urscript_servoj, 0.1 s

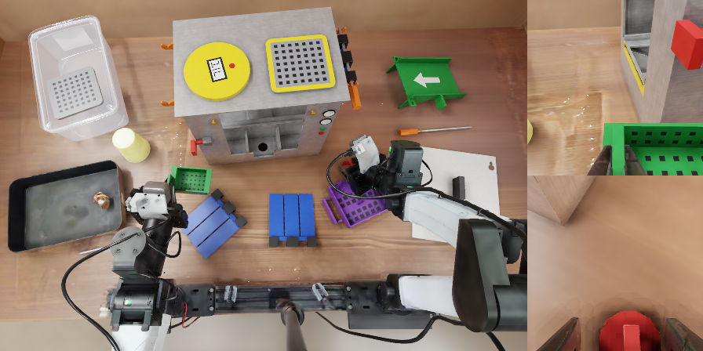R joints -1 90 26 11 -23 -25, 323 -192 25, 56 38 -73, 53 -85 -3, 42. L joints -3 12 2 -6 4 2, 247 234 149, 96 -9 -26, -10 -100 0, 5. Camera 64 30 783, 30 0 -96, -2 -100 -1
servoj([-0.0159, 1.5715, 0.4612, 0.1962, -0.4078, -0.4321]) # right
rq_move(142) # right
servoj([-0.0492, 0.2040, 0.0393, -0.0978, 0.0758, 0.0394]) # left
rq_move(242) # left

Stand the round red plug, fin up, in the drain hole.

servoj([0.0451, 1.5591, 0.5905, -0.0488, -0.2689, -0.3896]) # right
rq_move(140) # right
rq_move(255) # left
